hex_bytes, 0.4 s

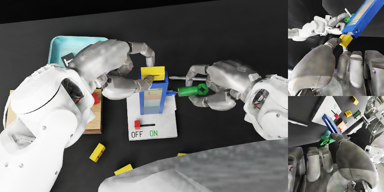R 110 722 245, -61 79 -5, 8 0 -100, 16, tips -42 -84 194, -42 -109 196, -24 -79 96, -4 -83 91, 16 -88 80. L 14 577 237, 73 69 5, -8 0 100, 13, tips -41 83 193, -41 104 194, -25 76 99, -5 79 94, 14 82 84. Camera 871, 0 95 31, 100 0 0

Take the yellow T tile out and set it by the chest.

800800800800800800E6380080080080080080080080080080080080080080080079A7FD797800800800E61800800800800800800800800800800800800800800800
